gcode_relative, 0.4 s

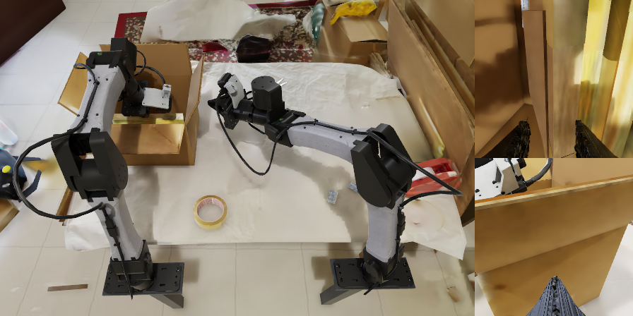R 418 118 240, 46 86 -21, 88 -48 -1, 0. L 442 325 192, 31 0 -95, -95 2 -31, 32. Camera -162 49 844, 55 0 -84, -2 -100 -1

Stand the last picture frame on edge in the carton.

T2 G91 G1 X-1.1 Y-0.2 Z-3.3 A0.0 B0.4 C0.0 S32.1
